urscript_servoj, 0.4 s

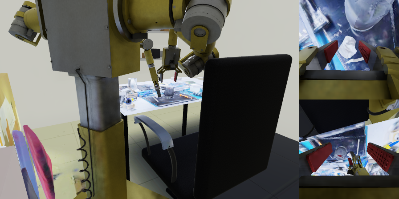R joints -41 104 -145 85 32 -110 23, 497 -81 148, 15 14 -98, -70 72 0, 79. L joints -145 -113 144 -36 -36 73 10, 594 29 26, 13 -23 -96, -86 -51 1, 51. Camera -509 -525 384, 83 47 -31, 50 -87 0
servoj([-0.7178, 1.8142, -2.5268, 1.4848, 0.5556, -1.9116, 0.4079]) # right
rq_move(11) # right
servoj([-2.5298, -1.9636, 2.5174, -0.6368, -0.6239, 1.2696, 0.1822]) # left
rq_move(98) # left

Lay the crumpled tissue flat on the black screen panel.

rq_move(9) # right
servoj([-2.5278, -1.9523, 2.5185, -0.6723, -0.6243, 1.2919, 0.1714]) # left
rq_move(82) # left
